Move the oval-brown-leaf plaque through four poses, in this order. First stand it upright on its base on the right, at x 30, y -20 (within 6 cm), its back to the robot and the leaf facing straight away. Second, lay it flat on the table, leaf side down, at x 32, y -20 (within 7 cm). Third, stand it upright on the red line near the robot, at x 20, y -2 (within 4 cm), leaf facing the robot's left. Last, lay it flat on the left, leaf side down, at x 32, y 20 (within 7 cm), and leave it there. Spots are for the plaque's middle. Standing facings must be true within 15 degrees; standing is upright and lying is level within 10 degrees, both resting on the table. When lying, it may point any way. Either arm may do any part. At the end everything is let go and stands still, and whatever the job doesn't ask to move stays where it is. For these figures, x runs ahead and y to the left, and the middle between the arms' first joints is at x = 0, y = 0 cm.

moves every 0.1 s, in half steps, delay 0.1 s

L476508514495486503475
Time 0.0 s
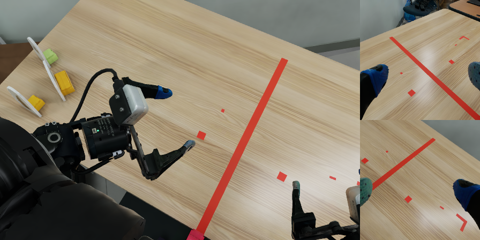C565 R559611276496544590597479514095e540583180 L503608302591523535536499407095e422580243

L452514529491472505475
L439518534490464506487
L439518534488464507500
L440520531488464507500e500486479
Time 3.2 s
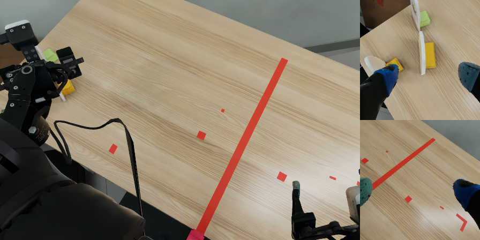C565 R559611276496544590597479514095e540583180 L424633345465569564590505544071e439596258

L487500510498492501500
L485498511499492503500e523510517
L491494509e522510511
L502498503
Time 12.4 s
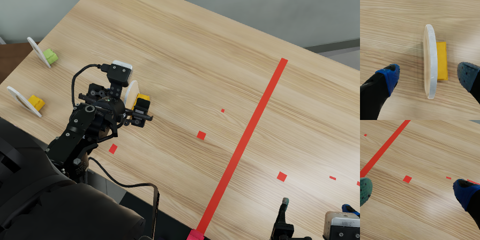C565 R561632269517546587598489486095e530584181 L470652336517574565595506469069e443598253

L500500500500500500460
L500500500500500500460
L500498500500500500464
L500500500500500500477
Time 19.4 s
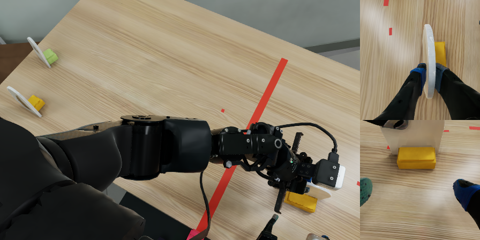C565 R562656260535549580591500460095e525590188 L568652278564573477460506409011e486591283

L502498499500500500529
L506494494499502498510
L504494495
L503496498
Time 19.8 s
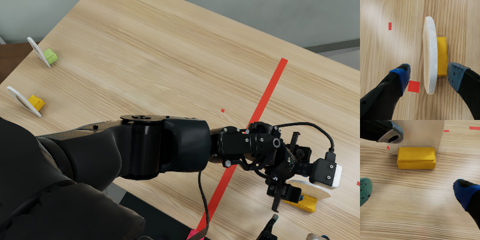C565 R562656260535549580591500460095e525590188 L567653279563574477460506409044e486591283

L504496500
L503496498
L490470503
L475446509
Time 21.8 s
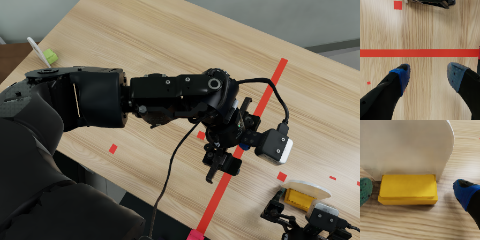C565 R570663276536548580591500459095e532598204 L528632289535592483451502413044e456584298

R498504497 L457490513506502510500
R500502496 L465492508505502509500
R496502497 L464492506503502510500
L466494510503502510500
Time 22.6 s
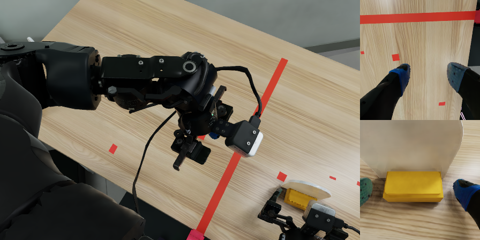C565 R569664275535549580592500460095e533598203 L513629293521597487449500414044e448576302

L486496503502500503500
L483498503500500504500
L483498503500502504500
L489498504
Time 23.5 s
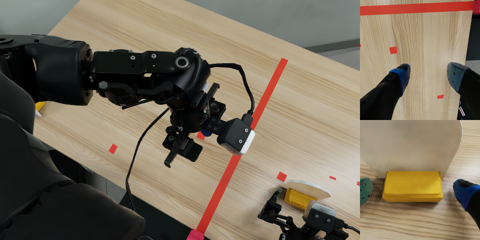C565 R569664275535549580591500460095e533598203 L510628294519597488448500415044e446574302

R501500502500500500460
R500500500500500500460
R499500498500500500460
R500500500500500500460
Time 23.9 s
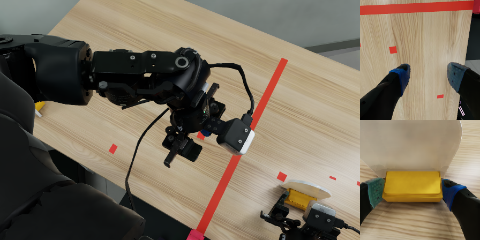C565 R569664275535549580591500460063e533598203 L509628294519598488448499415044e446574302

R501500502500500500460
R503464501486492496490
R503428498475486493490
R506434503475480489490
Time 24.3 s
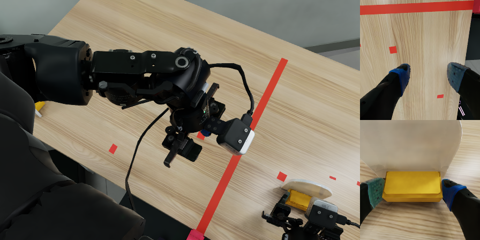C565 R569660275533555577593496463063e534597200 L509628294519598488448499415044e446574302

R504468507475478489490
R506492503472480491490
R504494507470480492490
R507492508472478491490
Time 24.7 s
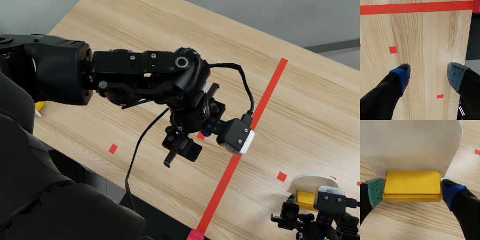C565 R571656274527569567596484478063e538594195 L509628294519598488448499415044e446574302

R507492508472478491490
R507494505471478489490
R507492508471478489490
R508492507471480489490
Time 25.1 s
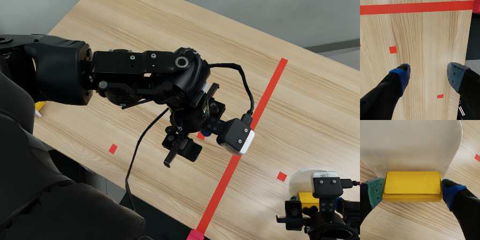C565 R572655274523582553597475497063e544594198 L509628294518598488448499415044e446574302

R509492509472478491490
R508494507472478491490
R510494506471480489490
R509496504469480490490
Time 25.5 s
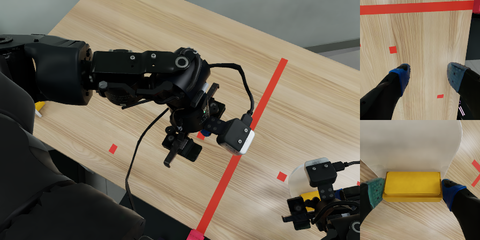C565 R573655274521590537594471517063e550595203 L509628294518598488448499415044e446574302

R511498503469480490490
R511498503469480490490
R508500502467480491490
R506500503470480492490
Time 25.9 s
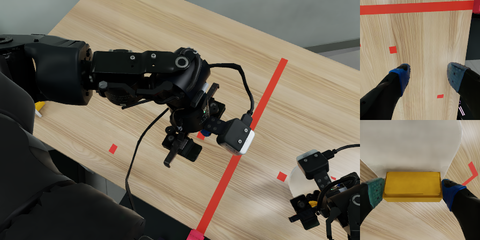C565 R575654274524595519588471537063e554595211 L509628294518598488448499415044e446574302

R506498503470480492490e530490545
R506498503467480491490e533486546
R514496501468478488490
R512498500469480490490
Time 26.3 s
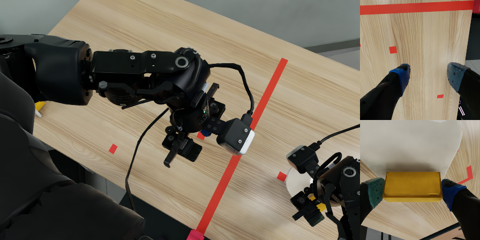C565 R577654274529596500580476555063e558593220 L509628294518598488448499415044e446574302

R504500503468480493490
R505498504468480493490e514484554
R508498502467480491490e516480553
R515496503468478488490
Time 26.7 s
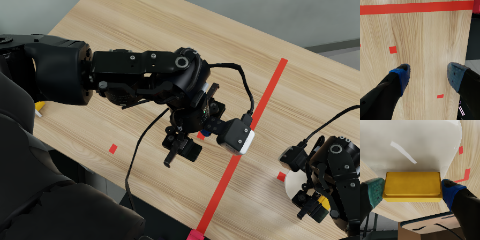C565 R578654274536591481568488572063e560591231 L509628294518598488448499415044e446574302

R513498502466480489490
R506514503478486494490
R509522504490492494490
R505526497494496497490
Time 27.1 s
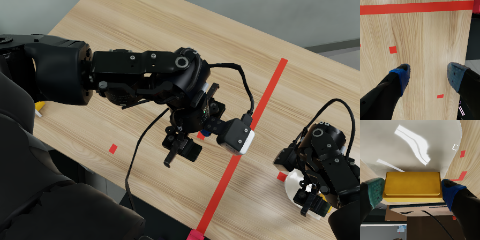C565 R579656274542586471561497579063e560588239 L509628294518598488448499415044e446574302

R500524500e494490526
R502516503496498497490e496488525
R507510505497496495490
R500512504
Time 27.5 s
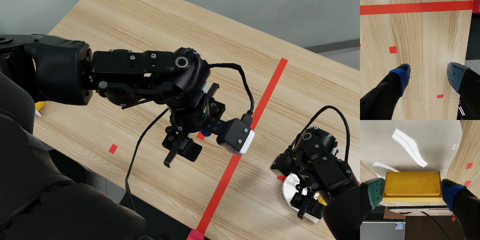C565 R579661273543585469560499580063e559587243 L509628294518598488448499415044e446574302

R499512503
R502512503497498499490
R502510503
R498508501
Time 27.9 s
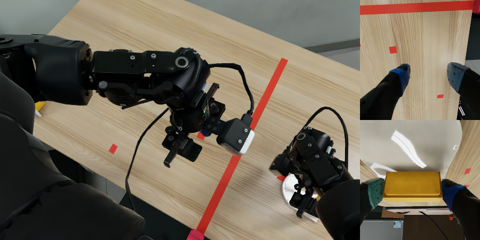C565 R580663274545584469559499581063e557587246 L509628294518598488448499415044e446574302

R495506498
R495506498
R493506499
R493508499
R495506498
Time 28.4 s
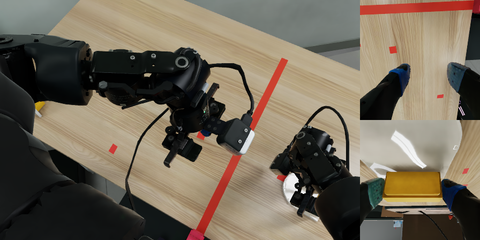C565 R580663274545584469558499581063e556587247 L509628294518598488448499415044e446574302

R495506498
R495506498
R493506499
R493506499
R495506498
R495506498
R495506498
R495506498501500502532
R495506498501500502532
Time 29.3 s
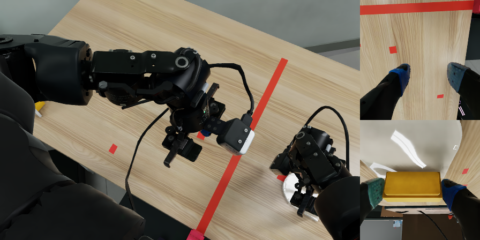C565 R580663274545584469558499581066e556587247 L509628294518598488448499415044e446574302

R498502497497500499526
R502496499499500498508
R500496504
hold
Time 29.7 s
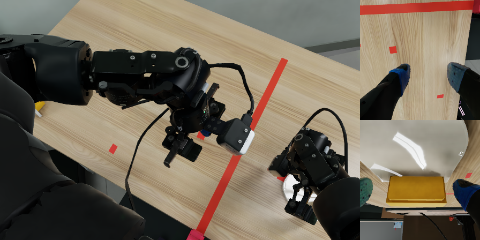C565 R579664274544584469558499581094e556587247 L509628294518598488448499415044e446574302

hold
hold
R505494497
R507488496
R503492498
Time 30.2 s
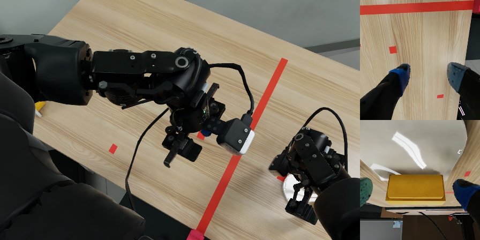C565 R580663274545584469558499581094e556587246 L509628294518598488448499415044e446574302

hold
R496502500
hold
hold
R497500499498500501460
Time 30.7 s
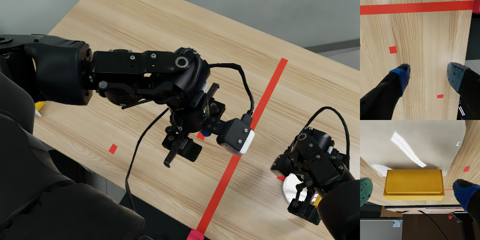C565 R581662274545584469558499581094e557587245 L509628294518598488448499415044e446574302

R497500499500500500460
R500500500500500500460
R500500500500500500460
R502500499500500500460
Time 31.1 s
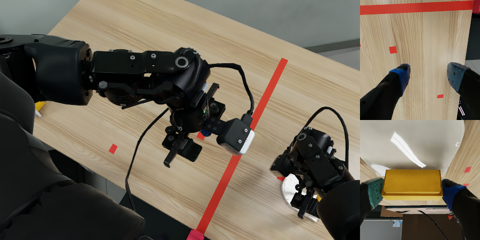C565 R580662274545584469558499582063e558587245 L509628294518598488448499415044e446574302

R500500500500500500460
R483468503509500511490
R463438504515500523490
R457454513524496530490
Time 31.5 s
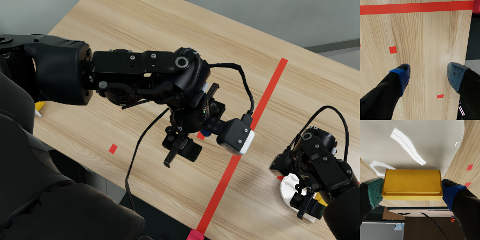C565 R577657273538588472560500580063e562586240 L509628294518598488448499415044e446574302

R445486517526494534490e537482463
R442502507521496534490e533480472
R455500505521496529490
R456498511524496530490
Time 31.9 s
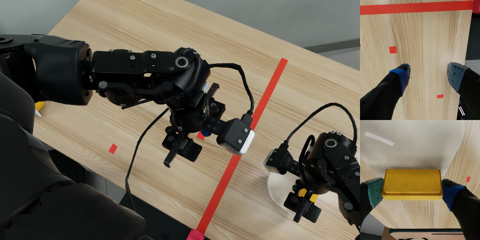C565 R567655275517598486558501582063e568584232 L509628294518598488448499415044e446574302

R451500507522498531490
R449500503520498532490
R450500505522496531490e514488476
R452500504522496531490e513488479
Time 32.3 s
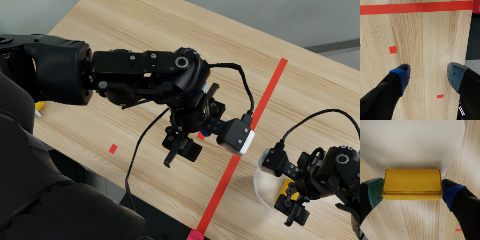C565 R557655277493600503557501582063e571583226 L509628294518598488448499415044e446574302

R454502503519496530490
R452502504519498530490
R452502500519498530490
R454502500519500530490
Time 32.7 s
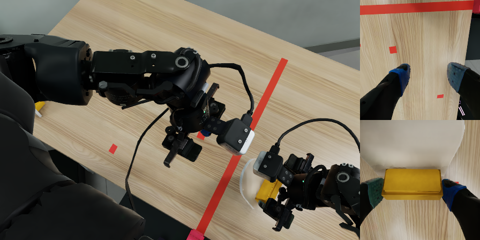C565 R545655278467592520554501584063e572582222 L509628294518598488448499415044e446574302

R455502502519500530490
R458504503519500530490
R457506501519500530490
R453506501519500530490
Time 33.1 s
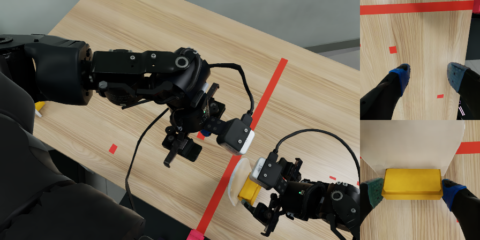C565 R537655280449580532554500584063e571583219 L509628294518598488448499415044e446574302

R448506502520498532490
R451506502519498530490
R454506500517498530490
R471506498510498517490
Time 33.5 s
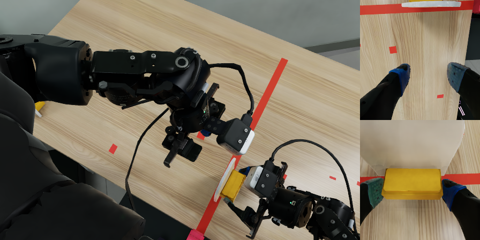C565 R526655281430557544553500585063e567587221 L509628294518598488448499415044e446574302

R489522497504500507490
R493528499503500505490
R492532498502500503490
R495526498
